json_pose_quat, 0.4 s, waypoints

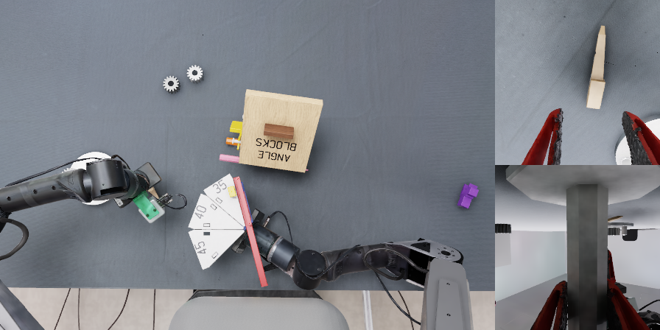R 266 68 79, 50 80 -33, -85 53 0, 24. L 341 256 79, 1 -2 -100, -57 82 -2, 44. Camera 279 0 995, 11 1 -99, -2 -100 -1
{"right": {"position": [0.266, 0.068, 0.079], "rotation": [0.508, -0.395, 0.712, 0.281], "gripper": 0.024}, "left": {"position": [0.341, 0.256, 0.079], "rotation": [0.003, -0.298, 0.955, -0.011], "gripper": 0.044}}

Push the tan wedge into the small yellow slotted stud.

{"right": {"position": [0.227, -0.086, 0.085], "rotation": [0.506, -0.394, 0.715, 0.279], "gripper": 0.000}, "left": {"position": [0.339, 0.262, 0.073], "rotation": [0.002, -0.322, 0.947, -0.001]}}
